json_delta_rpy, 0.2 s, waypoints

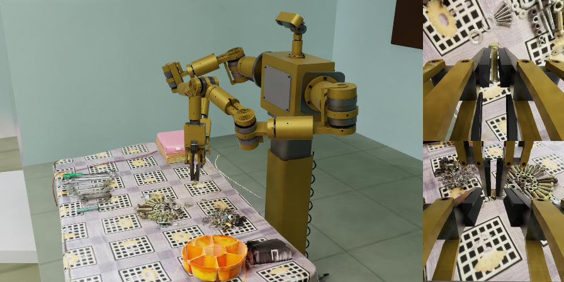R 401 23 127, 35 72 -60, 90 -43 1, 30. L 422 67 93, 3 5 -100, 90 -43 0, 9. Camera 932 1680 867, -32 -88 -34, -94 34 0

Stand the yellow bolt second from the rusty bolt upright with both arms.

{"right": {"position": {"x": -4.5, "y": -6.2, "z": -9.2}, "rotation": {"roll": -0.6, "pitch": 1.0, "yaw": 0.2}}, "left": {"grip": 0.00}}
